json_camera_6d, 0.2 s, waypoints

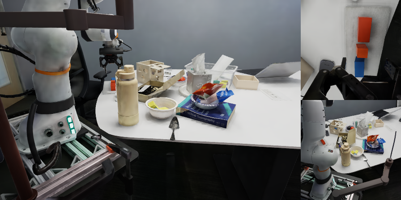R -245 -181 1228, -1 86 52, -99 7 -14, 76. Camera 442, 0 -92 -40
{"arm": {"position": [-0.245, -0.181, 1.228], "rotation": [0.156, 0.512, -0.845, -0.988, 0.071, -0.139], "gripper": 0.076}}

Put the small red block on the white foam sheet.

{"arm": {"position": [-0.245, -0.239, 1.190], "rotation": [0.174, 0.400, -0.900, -0.985, 0.066, -0.161], "gripper": 0.087}}
